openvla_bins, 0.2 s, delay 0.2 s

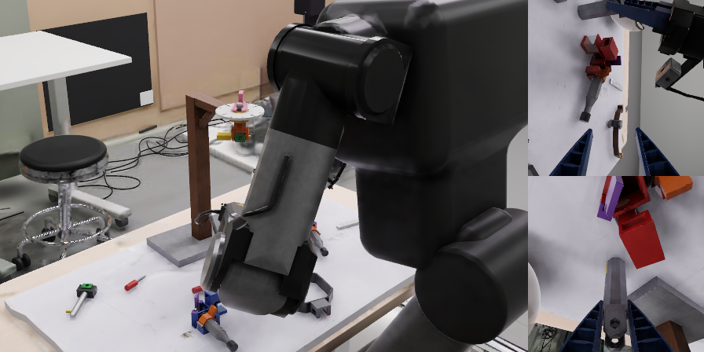R 7 62 1631, -37 83 43, -17 39 -90, 22. L 59 102 1442, 36 -1 93, 23 -97 -10, 39. Camera 768, 0 -92 -40

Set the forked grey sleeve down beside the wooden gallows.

130 117 123 128 128 128 0 128 128 128 128 128 128 97
